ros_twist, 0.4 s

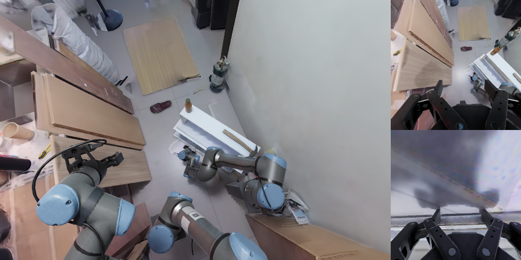R 499 -24 7, 23 -37 -90, 85 53 0, 87. L 376 335 1185, 48 2 -88, 0 -100 -2, 87. Camera 188 39 1847, 26 -9 -96, -33 -94 0

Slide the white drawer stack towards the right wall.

right_twist: {linear: {x: 0.010, y: -0.015, z: -0.001}, angular: {x: 0.01, y: 0.00, z: -0.03}}
right_gripper: {position: 0.087}
left_twist: {linear: {x: 0.000, y: 0.000, z: 0.000}, angular: {x: 0.00, y: 0.00, z: 0.00}}
left_gripper: {position: 0.087}
